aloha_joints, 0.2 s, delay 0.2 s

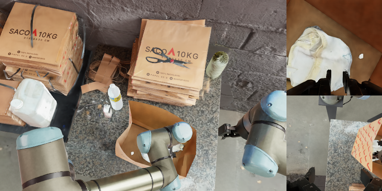R joints 76 -110 96 -76 -91 -17, 356 -256 407, 0 0 -100, -8 100 0, 87. L joints 28 -79 115 -111 -82 -77, 354 21 83, 0 31 -95, -26 92 30, 24. Camera 92 22 1254, 39 7 -92, 18 -98 0
[0.497, -1.382, 2.011, -1.933, -1.423, -1.338, 0.28, 1.334, -1.921, 1.673, -1.334, -1.581, -0.299, 0.99]

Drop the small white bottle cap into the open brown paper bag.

[0.472, -1.440, 1.834, -1.695, -1.429, -1.362, 0.27, 1.334, -1.921, 1.673, -1.334, -1.581, -0.299, 1.00]
